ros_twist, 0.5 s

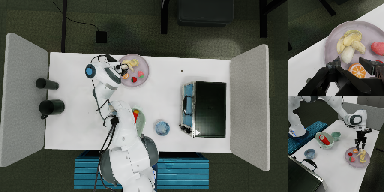R 754 162 68, 29 -32 -90, -57 -82 10, 52. Camera 506 33 1065, 4 -3 -100, 2 -100 3

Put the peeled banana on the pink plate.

twist: {linear: {x: -0.030, y: 0.035, z: 0.191}, angular: {x: 0.14, y: 0.13, z: 0.00}}
gripper: {position: 0.076}
